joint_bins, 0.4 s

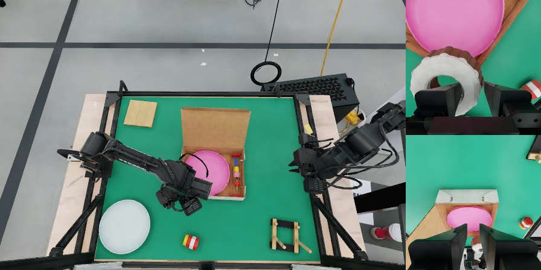R joints 34 51 62 -76 17 33, -60 -285 231, 3 51 -86, -100 5 0, 15. L joints -18 116 99 -72 0 130, -122 88 115, -1 -1 -100, -85 -52 1, 34. Camera -284 9 1012, 40 1 -91, 1 -100 -1

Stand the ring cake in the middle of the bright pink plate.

128 128 128 128 128 128 50 137 141 149 118 128 153 95
